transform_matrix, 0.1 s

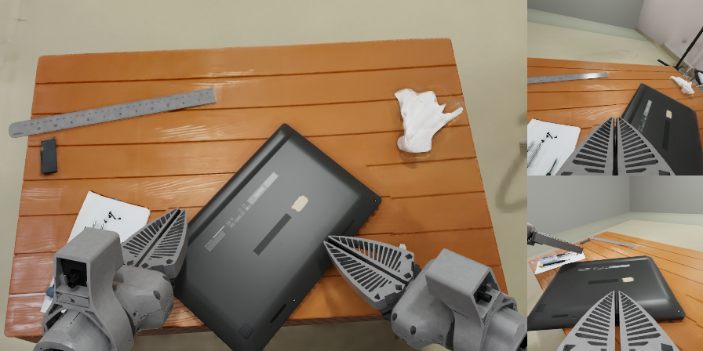R 525 21 61, 60 63 -49, 69 -72 -9, 3. L 573 226 71, 73 -35 -59, -26 -94 22, 3. Camera 397 142 675, 36 -5 -93, -7 -100 3
right matrix: 0.414 0.688 0.596 0.525 0.283 -0.720 0.634 0.021 0.865 -0.094 -0.493 0.061; gripper: 0.003
left matrix: 0.629 -0.264 0.731 0.573 0.008 -0.938 -0.345 0.226 0.777 0.223 -0.588 0.071; gripper: 0.003

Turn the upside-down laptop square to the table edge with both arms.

right matrix: 0.431 0.697 0.572 0.554 0.296 -0.709 0.640 0.007 0.852 -0.107 -0.512 0.064
left matrix: 0.638 -0.164 0.752 0.547 0.071 -0.960 -0.270 0.225 0.766 0.226 -0.601 0.067; gripper: 0.004
